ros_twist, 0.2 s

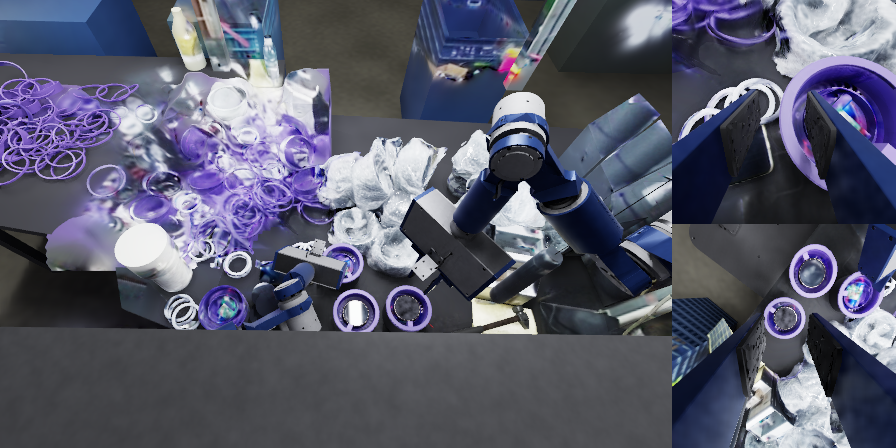R 334 -178 328, -5 6 -100, 80 60 -1, 32. L 488 11 98, 59 -18 -79, -28 -96 0, 33. Base. Head 0 60. Camera 119 -3 876, 51 -2 -86, 1 -100 3

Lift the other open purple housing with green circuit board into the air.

right_twist: {linear: {x: 0.000, y: 0.000, z: 0.000}, angular: {x: 0.00, y: 0.00, z: 0.00}}
right_gripper: {position: 0.031}
left_twist: {linear: {x: -0.010, y: -0.012, z: -0.027}, angular: {x: 0.00, y: 0.00, z: -0.02}}
left_gripper: {position: 0.034}
cmd_vel: {linear: {x: 0.000, y: 0.000}, angular: {z: 0.00}}
head: {pan: 0.00, tilt: 0.00}
